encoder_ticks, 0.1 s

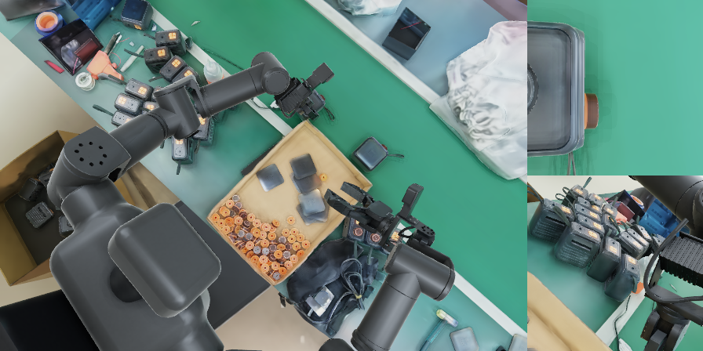R joints -49 -39 39 -84 -44 64 75, 447 -77 239, -24 89 -38, 69 -12 -71, 84. L joints -47 17 -29 -57 71 66 44, 587 202 23, 34 2 -94, 5 -100 0, 89. Camera 229 -59 1209, 8 12 -99, 81 -58 0
1491,1599,2492,1092,1550,2775,2906,84,1511,2236,1717,1396,2858,2804,2547,89

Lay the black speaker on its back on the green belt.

1491,1599,2492,1092,1550,2775,2906,85,1511,2236,1713,1400,2854,2800,2541,104
